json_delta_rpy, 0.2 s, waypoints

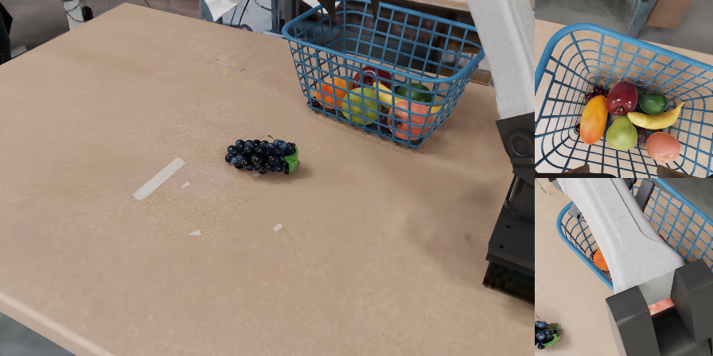R 366 -242 219, -12 -45 -88, -98 -10 19, 74. Camera 20 642 605, 40 -67 -63, -86 -50 -1

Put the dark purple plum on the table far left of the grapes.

{"arm": {"position": {"x": 4.8, "y": -22.3, "z": -42.5}, "rotation": {"roll": -1.9, "pitch": 0.2, "yaw": -6.0}, "grip": 1.00}}
